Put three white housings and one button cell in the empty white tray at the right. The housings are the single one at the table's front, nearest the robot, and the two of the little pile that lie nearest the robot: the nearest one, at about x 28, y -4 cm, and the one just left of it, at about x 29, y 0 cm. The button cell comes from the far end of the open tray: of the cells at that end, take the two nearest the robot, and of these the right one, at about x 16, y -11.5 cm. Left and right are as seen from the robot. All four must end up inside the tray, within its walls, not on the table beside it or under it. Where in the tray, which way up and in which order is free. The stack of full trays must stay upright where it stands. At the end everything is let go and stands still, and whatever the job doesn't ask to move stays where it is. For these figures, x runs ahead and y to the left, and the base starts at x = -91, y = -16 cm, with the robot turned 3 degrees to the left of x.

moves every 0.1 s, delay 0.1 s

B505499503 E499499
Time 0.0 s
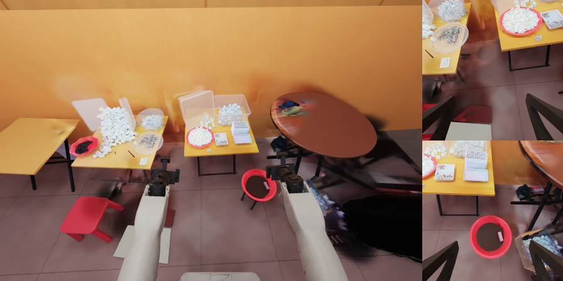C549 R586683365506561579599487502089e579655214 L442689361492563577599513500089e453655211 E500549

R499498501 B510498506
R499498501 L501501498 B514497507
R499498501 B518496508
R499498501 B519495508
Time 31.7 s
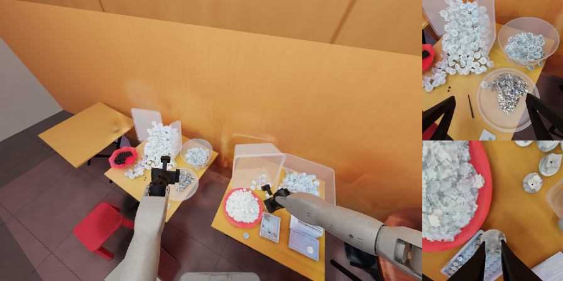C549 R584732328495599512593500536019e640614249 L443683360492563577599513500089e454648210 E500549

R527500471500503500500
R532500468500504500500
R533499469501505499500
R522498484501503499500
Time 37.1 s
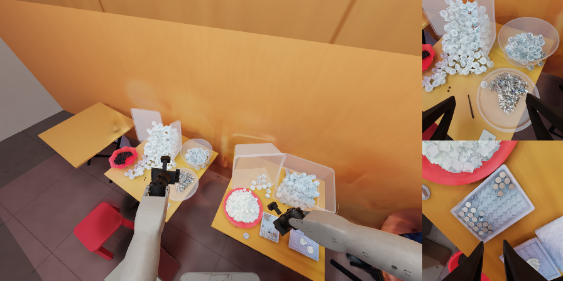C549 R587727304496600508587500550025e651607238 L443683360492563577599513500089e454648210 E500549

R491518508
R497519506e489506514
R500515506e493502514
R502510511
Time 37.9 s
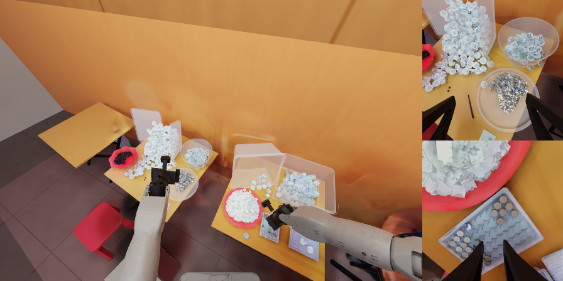C549 R584737310496600507587500550025e643612246 L443683360492563577599513500089e454648210 E500549

R500507504e497498511
R500502506
R498501509
R499503507
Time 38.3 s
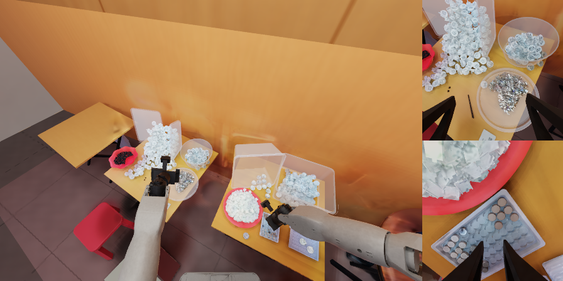C549 R585740311496600507586500551025e642612249 L443683360492563577599513500089e454648210 E500549

R498504503
R499501501
hold
hold
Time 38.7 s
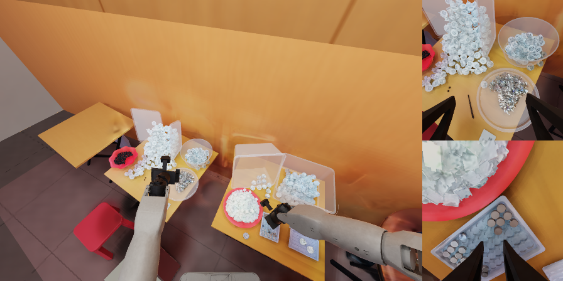C549 R584741312496600507586500550025e641613249 L443683360492563577599513500089e454648210 E500549

hold
R500503502
R500506503
R500507505
R498506505
R497505504
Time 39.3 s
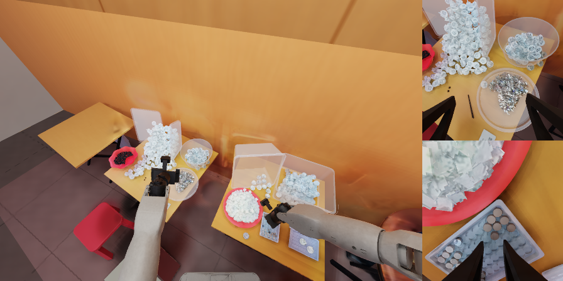C549 R585743313495600507587500550025e639613250 L443683360492563577599513500089e454648210 E500549

R498504503
R499503502e498497508
R499502502e498497508
R500500504500500500495
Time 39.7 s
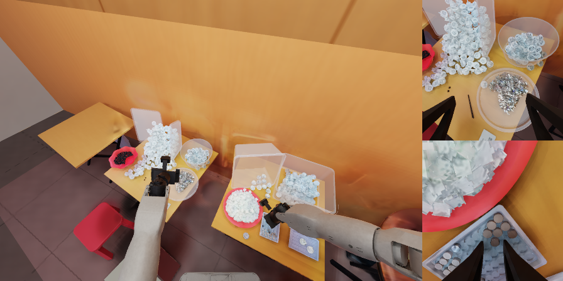C549 R584744314496600507586500550025e638614252 L443683360492563577599513500089e454648210 E500549

R499501501500500500495
R498501499500500500492
R498500499500500500492
R499500499500500500493
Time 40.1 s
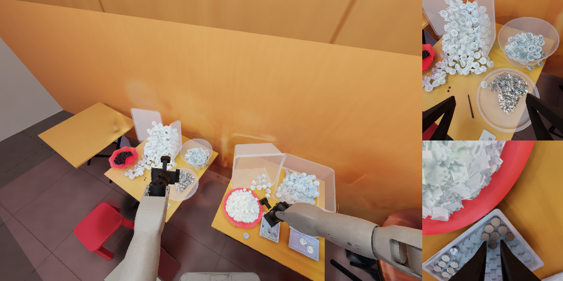C549 R584744315496600507586500550013e638613253 L443683360492563577599513500089e454648210 E500549

R500500499500500500495
R500501499500500500495
R500500499500500500495
R500500499500500500495
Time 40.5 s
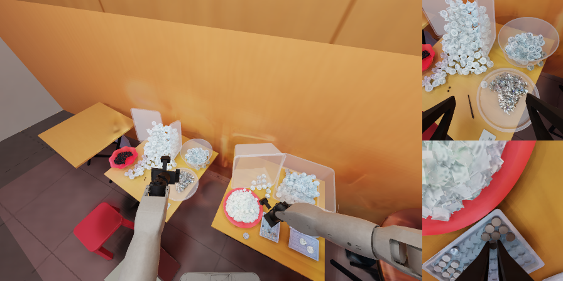C549 R584744315496600507586500550010e638613253 L443683360492563577599513500089e454648210 E500549

R501500499500500500495
R501492499500500500506
R501483499
R500474500
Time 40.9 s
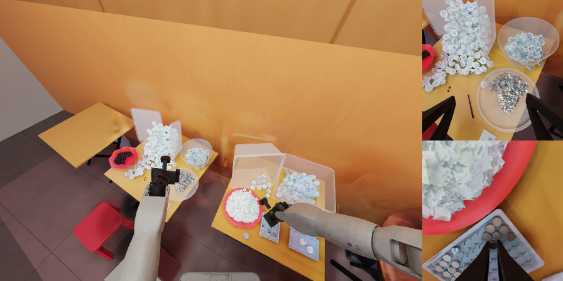C549 R583742314495600507586501551010e639612252 L443683360492563577599513500089e454648210 E500549

R505471503
R506481504
R505491505
R503497502
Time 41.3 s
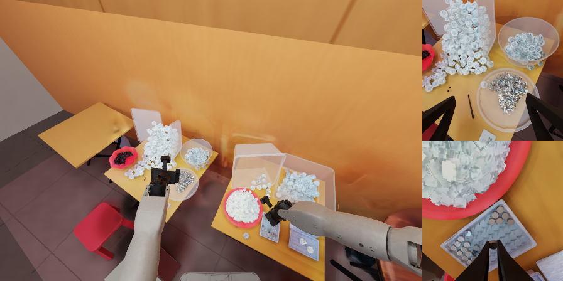C549 R584735314495600508586500551010e643609251 L443683360492563577599513500089e454648210 E500549

R502498501
R501498502
R501499502
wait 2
R509498492
R517498483500501500500
R527498476500503499500
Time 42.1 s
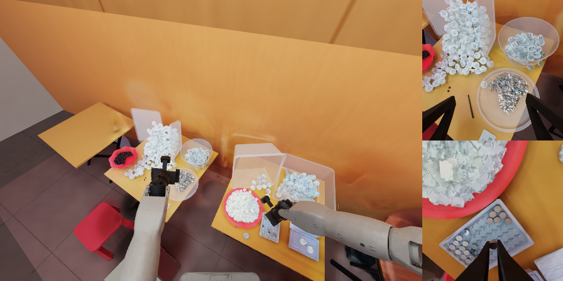C549 R585733313495600508586501551010e645608249 L443683360492563577599513500089e454648210 E500549

R532499470500505499500
R528500472499504500500
R528499473499504500500
R526498474500505500500
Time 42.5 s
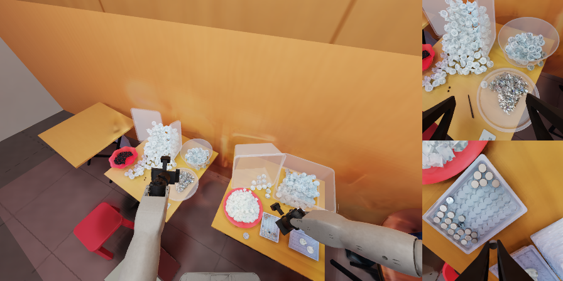C549 R597734302496600507589500545010e652603242 L443683360492563577599513500089e454648210 E500549

R524497475501505500500
R528499472500505499500
R529499471499505499500
R527498473499504500500
